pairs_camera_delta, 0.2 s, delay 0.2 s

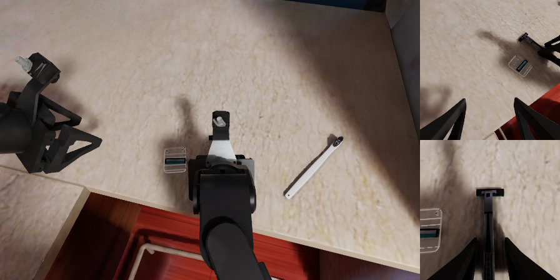R 18 51 499, 1 -12 99, 100 -1 -1, 34. L -201 -13 421, 50 -2 86, 71 58 -40, 59. Camera 456, -1 -56 -83

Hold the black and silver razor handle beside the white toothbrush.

R: position x=-2 y=+0 z=+0 rotation rx=-0.1 ry=-0.5 rz=+0.0 grip=-1 | L: grip=+1
